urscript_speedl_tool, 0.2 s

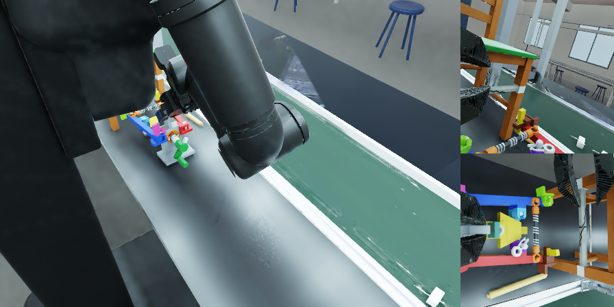R -189 583 828, -39 75 54, 80 0 60, 12. L -330 525 933, 41 17 90, 21 94 -27, 27. Camera 717, 0 66 75, 100 0 0

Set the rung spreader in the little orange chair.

speedl(in_tool([0.004, -0.005, 0.002, 0.00, 0.00, 0.00]), a=5) # right
rq_move(255) # right
speedl(in_tool([0.000, 0.000, 0.000, 0.00, 0.00, 0.00]), a=5) # left
rq_move(183) # left
